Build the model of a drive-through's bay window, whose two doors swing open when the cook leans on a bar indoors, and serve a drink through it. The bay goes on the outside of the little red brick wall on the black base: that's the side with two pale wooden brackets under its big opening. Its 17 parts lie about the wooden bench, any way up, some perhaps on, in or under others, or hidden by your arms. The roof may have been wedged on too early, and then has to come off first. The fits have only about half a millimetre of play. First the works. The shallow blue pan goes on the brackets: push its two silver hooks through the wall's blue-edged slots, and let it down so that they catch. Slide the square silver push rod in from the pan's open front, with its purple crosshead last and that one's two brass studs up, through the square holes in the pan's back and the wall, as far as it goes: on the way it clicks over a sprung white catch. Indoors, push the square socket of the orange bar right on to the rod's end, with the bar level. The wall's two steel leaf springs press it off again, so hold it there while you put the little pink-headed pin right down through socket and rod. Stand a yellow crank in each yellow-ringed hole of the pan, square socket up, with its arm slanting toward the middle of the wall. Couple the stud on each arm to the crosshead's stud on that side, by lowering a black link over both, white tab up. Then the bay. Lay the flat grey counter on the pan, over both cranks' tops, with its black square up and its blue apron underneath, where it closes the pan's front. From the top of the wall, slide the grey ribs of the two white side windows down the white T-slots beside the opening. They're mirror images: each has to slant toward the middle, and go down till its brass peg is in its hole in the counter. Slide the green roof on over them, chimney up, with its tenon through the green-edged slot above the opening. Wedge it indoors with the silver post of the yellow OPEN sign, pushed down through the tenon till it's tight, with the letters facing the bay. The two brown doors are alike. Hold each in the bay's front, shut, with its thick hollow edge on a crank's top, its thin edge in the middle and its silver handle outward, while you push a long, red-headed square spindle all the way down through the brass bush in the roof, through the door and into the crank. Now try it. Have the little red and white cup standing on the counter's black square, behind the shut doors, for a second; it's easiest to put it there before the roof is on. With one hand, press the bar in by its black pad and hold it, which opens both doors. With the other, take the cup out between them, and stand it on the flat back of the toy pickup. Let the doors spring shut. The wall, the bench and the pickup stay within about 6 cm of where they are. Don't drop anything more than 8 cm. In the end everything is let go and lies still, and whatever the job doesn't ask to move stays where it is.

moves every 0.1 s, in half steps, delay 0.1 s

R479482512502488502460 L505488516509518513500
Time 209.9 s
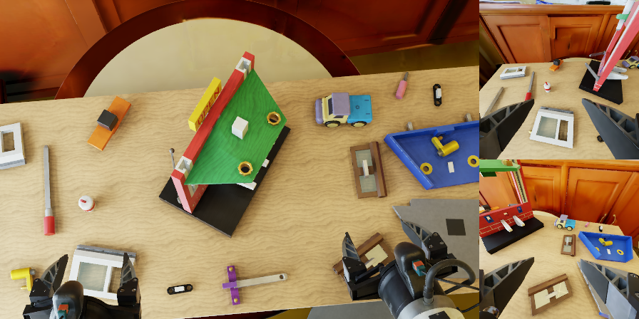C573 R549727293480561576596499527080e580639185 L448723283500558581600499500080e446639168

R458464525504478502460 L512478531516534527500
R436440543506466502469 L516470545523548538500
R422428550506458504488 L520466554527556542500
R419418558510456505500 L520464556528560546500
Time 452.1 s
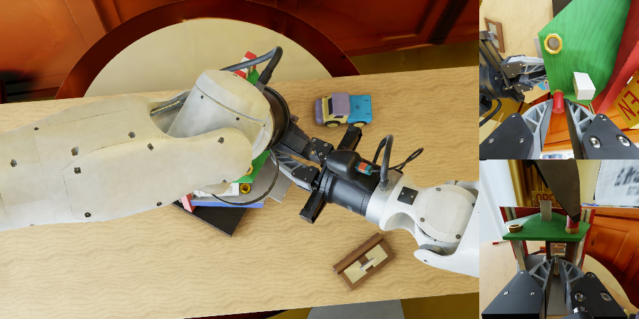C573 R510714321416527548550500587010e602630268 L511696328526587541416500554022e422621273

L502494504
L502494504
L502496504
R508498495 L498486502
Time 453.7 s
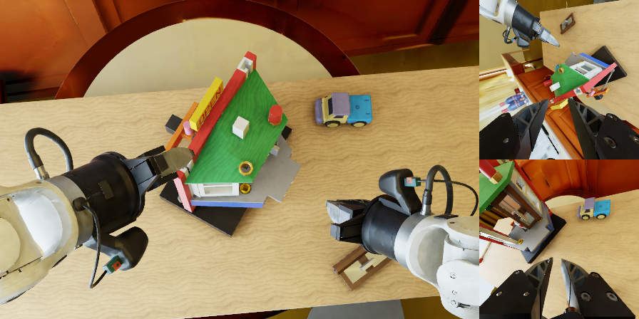C573 R536726300456580541589544510014e616617258 L476681306561558554445580477033e388607224

R541526463440556499500 L381560462473442442500
R543528461442558497500 L383564463471442441500
R545528461442558497500 L385566461472442444500
R541528463444556498500 L391572455476442446500
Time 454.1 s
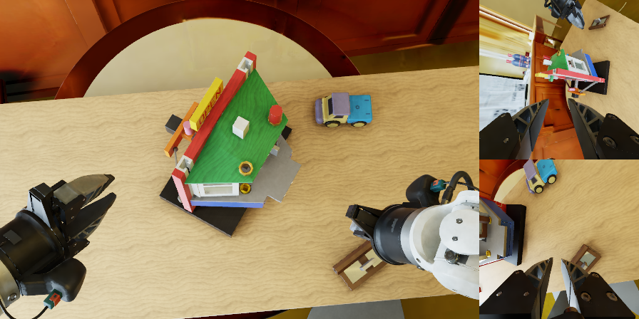C573 R544731291469594516581535453014e616616258 L452692299557541571502585448033e387604216

R539528467448552498500 L398580448478444446500
R528522472458540499500 L404582446480444446500
R526518480466532497500 L406584444482442448500e519562485
R511510489482516499500 L414590443480442450500e524566480
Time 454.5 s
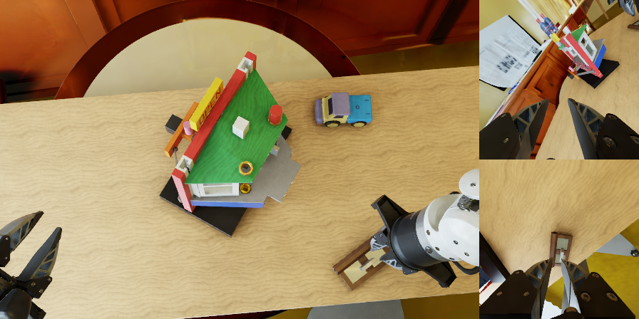C573 R551735284472596495560513421014e616617258 L431707290538532587558565451033e389612215

R504506498 L416596441476440450500
L422596444476440452500
Re501508488 L428594444476440452500
Re501508486 L436588447478444454500
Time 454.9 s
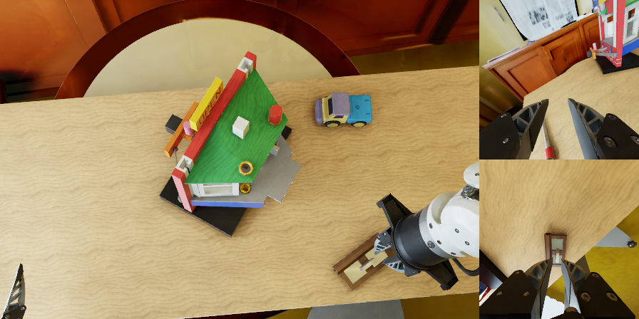C573 R551735286472596494560513421014e616618258 L413727277508540591594528479033e393623212

R501504488 L440582451479448458500
R501504490 L453566464485460467500e520528481
L464550473488470473500e516520475
L479524486495482486500
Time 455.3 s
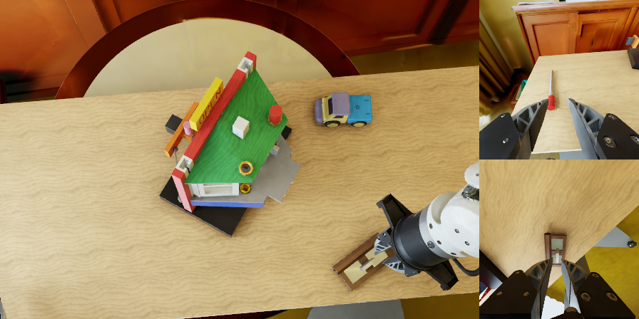C573 R551736284472596493559512420014e616619257 L402741268492552585600501509033e397629210

L496506500
L504500506
L502498506
L504498506
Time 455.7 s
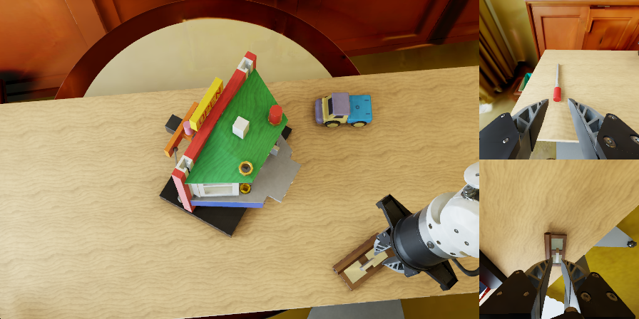C573 R551736284472596493560512421014e616619257 L401742268490552585599500511033e398630209

L504498506
L504498506
L504498506
L504498506
L504498506
L502500504
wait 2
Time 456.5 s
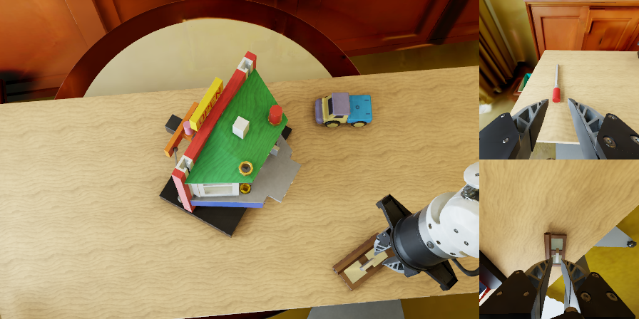C573 R551736284472596493560512420014e615620257 L402742268491552585599500511033e398630209

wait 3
R498512498 L493502508500504500500
R494522498 L489506513498506500500
R488530495500502500500 L487510517
R485534493 L494510520
R487530493 L498510520e513514489
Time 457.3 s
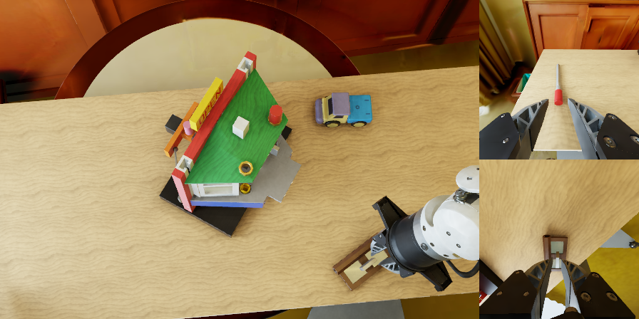C573 R550741284473596494559512420014e613623258 L400744271493552585600500508033e399631209

R488524495 L498510520e513514485
R492518497 L495512514
R494512496e495516490 L497512514
R496506496e499512486 L497510514
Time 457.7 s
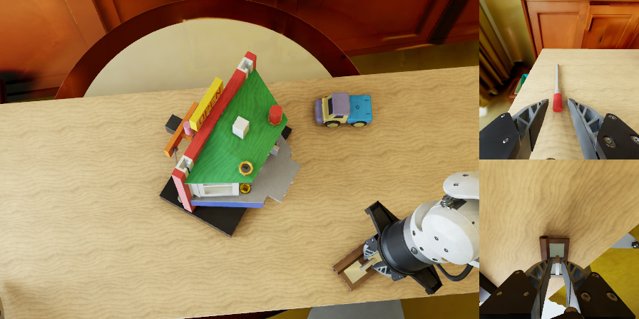C573 R549745285473596494559512420014e611626258 L400746275493552585600500508033e401634209

R499506490 L497508516
R499502492 L499506510
L500502504e505504490
R498500500500500500486 L500500500500500502467e505502490
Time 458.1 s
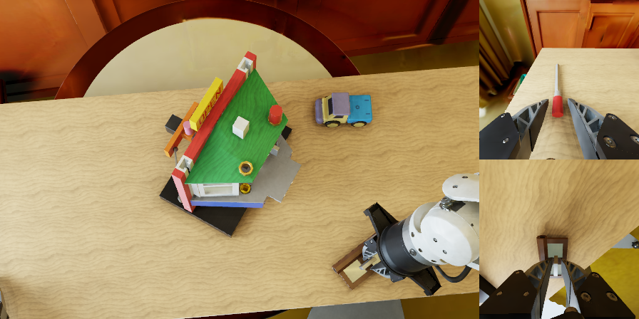C573 R549746283473596494559511420014e611627257 L400747278493552585600500508033e402635209

R498500498500500500486 L498502494500500502467
L500502496500502500482
L502502496500502500485
L502502496500500500485
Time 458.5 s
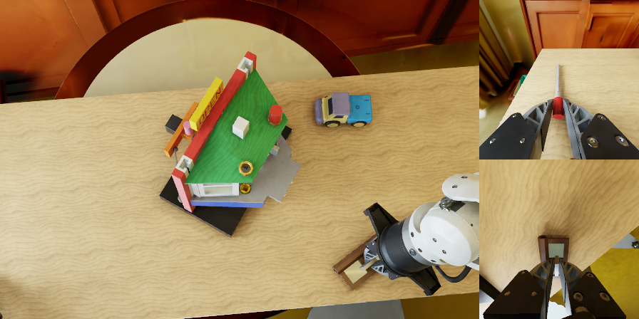C573 R549746283473596494559511420006e611627257 L399747277493552585600501508016e402635208

L502502496500500500485
R498492498 L500494496
R498484500 L500486496
R502474500 L500476496
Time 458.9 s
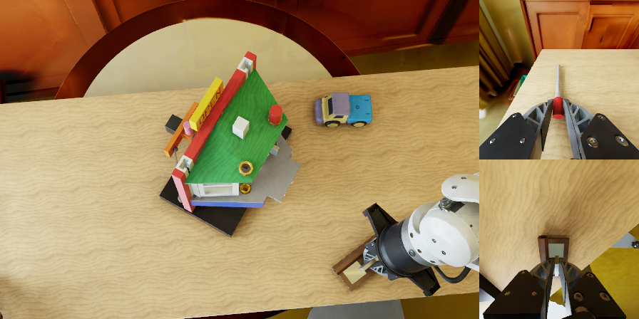C573 R548744283473596493559511420006e612626257 L399746278493551586600500508016e401634208

R502468504 L502472496
R502470504 L502474496
R502472504 L504478496e489478483
R502482504 L502488494e495488484
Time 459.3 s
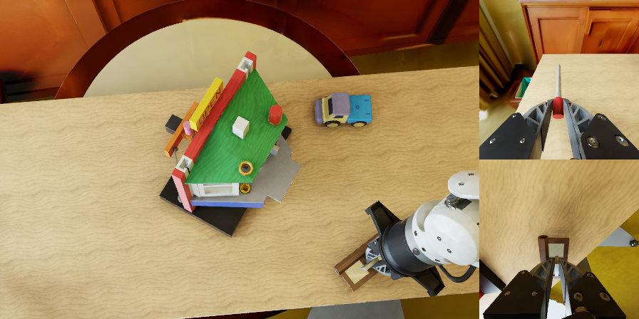C573 R548740283473596493559511420006e614624256 L399741278493551586600501508016e398630207

R502492504 L498496494
R500498504e501504492
hold
R498502494
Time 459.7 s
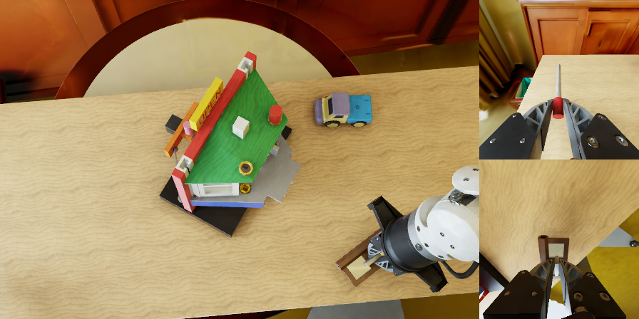C573 R548738284473596494559512420006e614623256 L399740277493551585600500508016e398629206

R500500494
hold
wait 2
R491492507516484501496 L523478508501520510490
R481484515532468501496 L549454514504540520490
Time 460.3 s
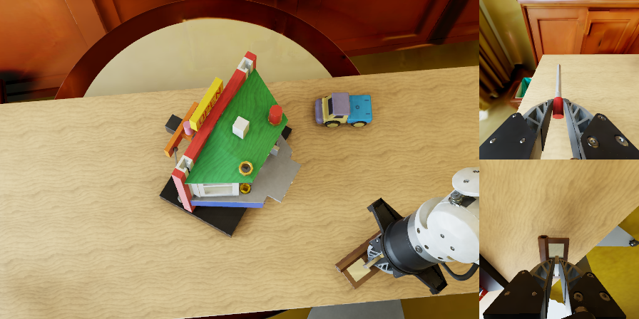C573 R548738285473596497562515423006e615623255 L402738277497551586600504502016e396626206

R471474518544456501496 L567436519508556527490
R468468524550450502496 L581426520510566531490
R466466523552448502496 L582418525511570535490
R466466525556446502496 L586416525511572537490
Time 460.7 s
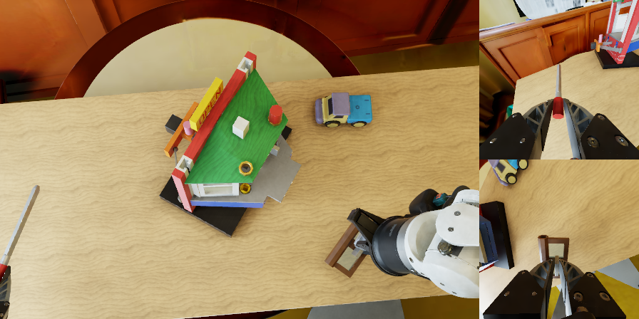C573 R542732289469593522584537460006e616621254 L418724281526549583586528457016e391616208

R464466525556446502496 L584412527511572539490
R466468521554446502496 L584408529513572539490
R464468521556448504496 L580402534519570542490
R466468523558452505496 L576400534522570546490
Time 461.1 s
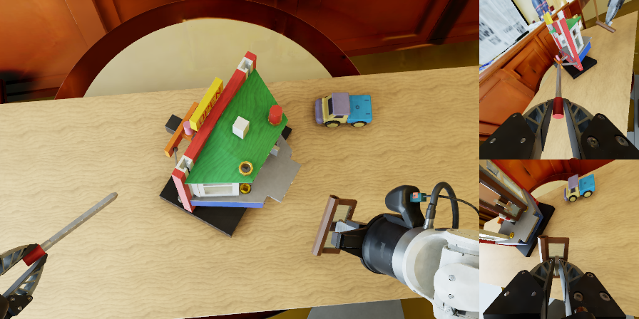C573 R533724295453577543588545516006e617619253 L435706285551555566539554425016e387600211

R468470524558456505496 L576400534524570548490
R464470523558456507496 L577398536526570548490
R462470523560456507496 L583402539528570548490
R462470523560458507496 L589408541530570549490
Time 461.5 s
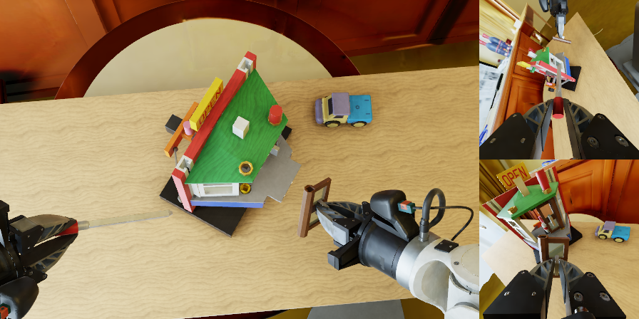C573 R526717301433552554573530561006e616621253 L451688290559567546475569432016e386592212

R460472523558458507496 L603416544534568551490
R460474525556458506496 L612420549538566551490
R462486525540472505496 L617422547538568549490
R462498525524484502496 L615422547538568547490e550674582
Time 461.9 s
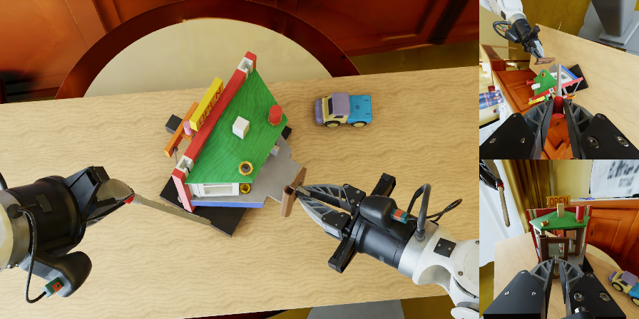C573 R519712305418529548552505585006e612627256 L471675297549580534423558474016e389606220

R464504521512492503496 L608430549540566549490e573660614
R470506520 L607436545540566547490
R481504509 L599448538538566549490
R492500503 L593454539536562549490
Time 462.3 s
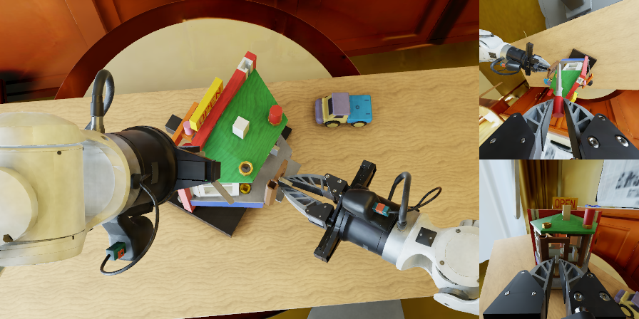C573 R513713308416526547549501587006e609630258 L491664305533587537407524528016e402628242

L568478527527546536490e553478613
L549500518518532524490e528466572
L517520511509514515490
L508524503502504506490
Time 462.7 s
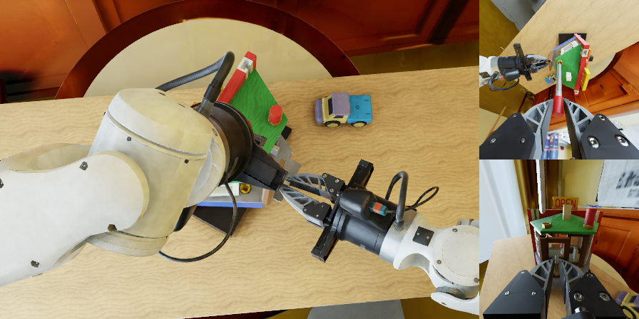C573 R513713308416526547549501587006e608631258 L501662310526587542414500552016e411628259

L500518498e494488504
L502508498e492484505
L498500504
hold
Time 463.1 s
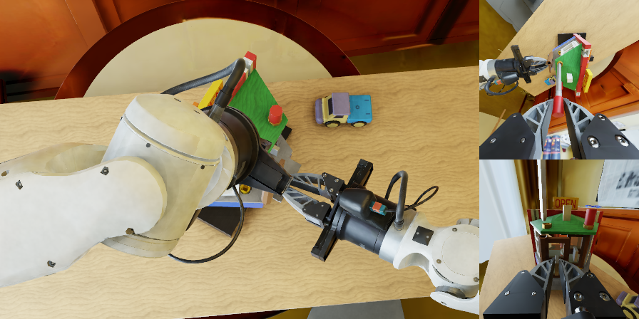C573 R513713308416526547549501587006e608631258 L502664309525587542415500552016e411627260

hold
hold
R498502502
R498504502
R498506502
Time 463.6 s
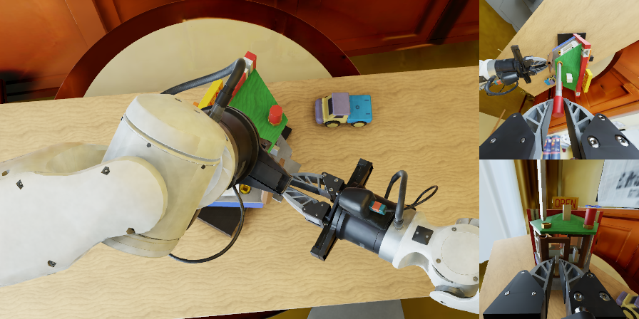C573 R513714309415526547549501587006e608631258 L501665309525587542415499552016e411626260

R496506502
R494506502
R492504501
R492502503
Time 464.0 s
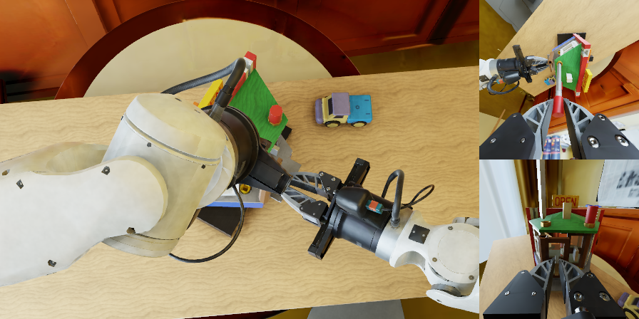C573 R512714309415525547549501587006e607632259 L501665309525587542415499552016e411626260

R492502505
R492500505
R492500503
R492500503
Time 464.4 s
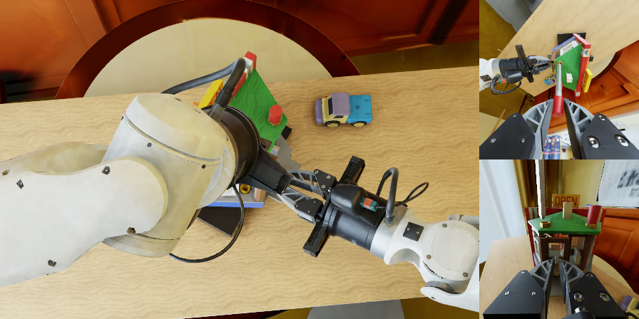C573 R510714310415525547549501587006e606633259 L501665309525587542415499552016e411626260

R492500503
R494498504
R496496504
R494496506
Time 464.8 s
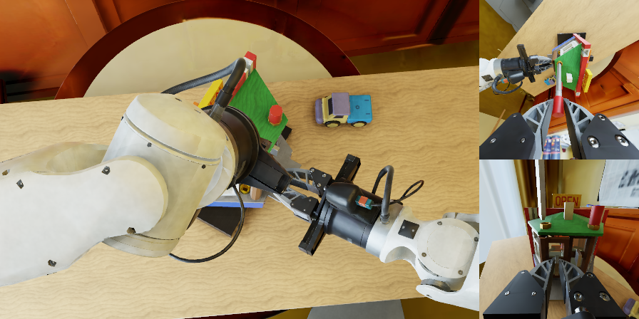C573 R509714310415526547548501587006e605633260 L501665309525587542415499552016e411626260

R494496506
R490496505
R489496507
R489498507
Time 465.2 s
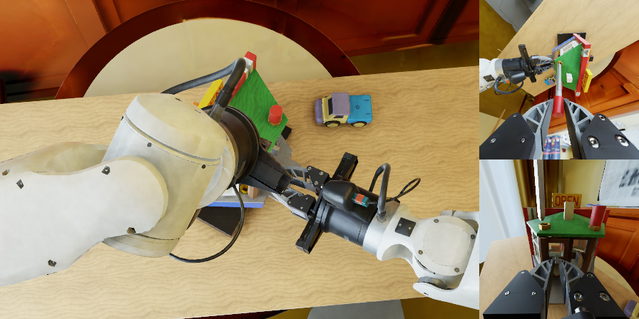C573 R508714311416526547549501587006e605633260 L501665309525587542415499552016e411626260

R489498507
R489498507
R489498507
R492498505
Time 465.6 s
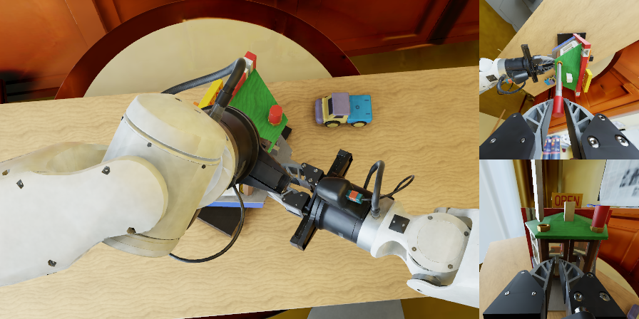C573 R506714312416526547549501587006e604634261 L501665309525587542415499552016e411626260

R494498506
R496498504
R498498502
hold
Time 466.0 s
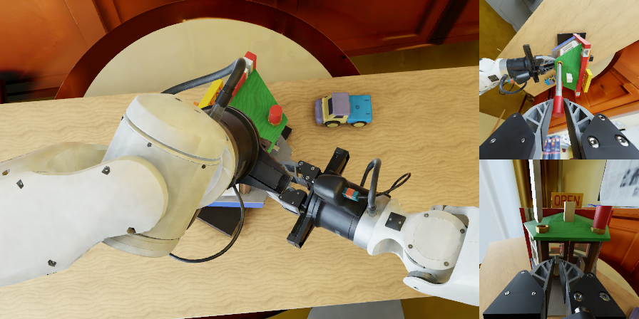C573 R505714313415526547549501587006e604634261 L501665309525587542415499552016e410625260

hold
L500496500502524498490
L500492502502546498490
L492492505500560500490e444400502
L494490504500570498490e444354520
L486492505502580502490e456350523
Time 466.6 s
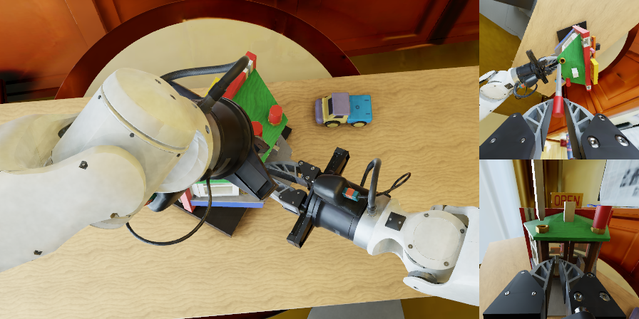C573 R505714313416526547549501587006e604634261 L504663310541585532437501577016e405617259

L480496502502588504490e472356524
L474508498500574506490e484380521
L464520495499560510490e491404517
L462520495497540510490e495434510
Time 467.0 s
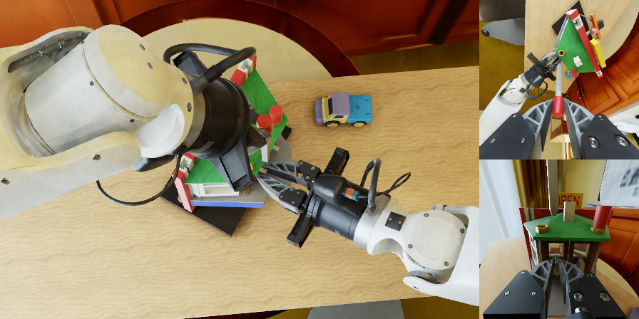C573 R505714313416526547549501587006e604634261 L505663310551584518467500595016e402603262

L472512502499516508490e498468504
L490502503
hold
hold
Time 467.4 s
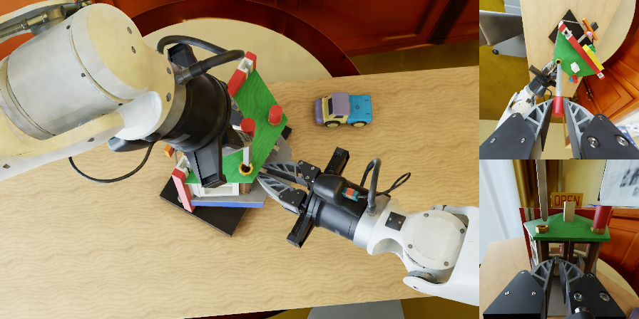C573 R505714313416526547549501587006e604634261 L502664310549586514474499597016e401597263

hold
L498502498498496500490
L496502496498492502490
L496504494498492502490
L501504492498494500490e500482502
L500506494e502474504
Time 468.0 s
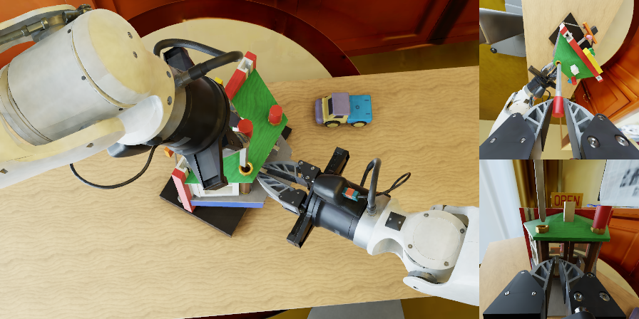C573 R505714313416526547549501587006e604634261 L501665309548586516469500595016e401597263

L498506498
L500508500
L502510500
L500510500e504482506
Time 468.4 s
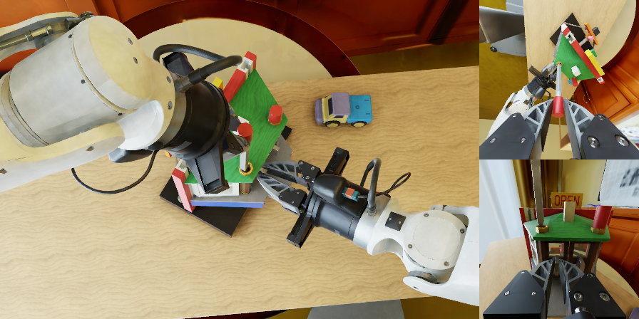C573 R505714313416526547549501587006e604634261 L501666309548586516469500595016e401594264

L500512498e506478506
L498510500
L498510500
L498512500
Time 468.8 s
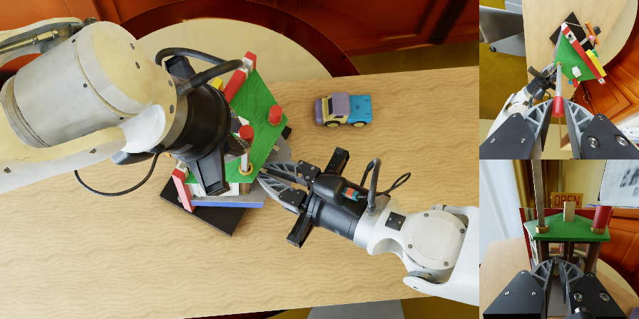C573 R505714313416526547549501587006e604634261 L501668309548586516469500595016e402592264

L498514498
L498514498e506486506
L498514498e506484506
L498510500
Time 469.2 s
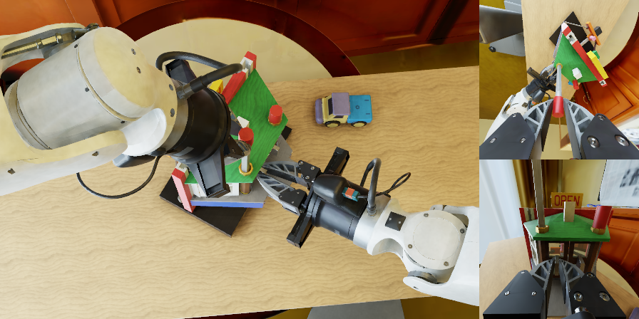C573 R505714313416526547549501587006e604634261 L501670309548586516469500595016e402591265

L498512500
L498512500
L498512498
L498508498
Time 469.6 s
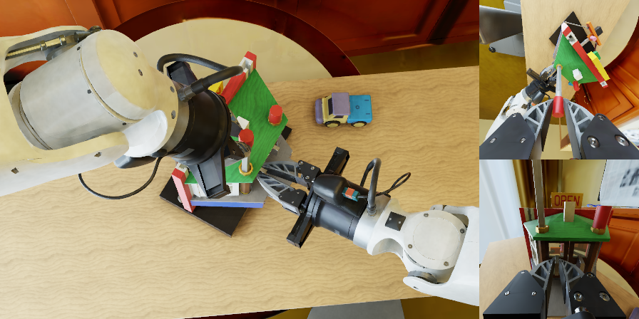C573 R505714313416526547549501587006e604634261 L501671309548586516469500595016e403590266

L496506498e502492502
L496506498e502492502
L496504500
L498504500
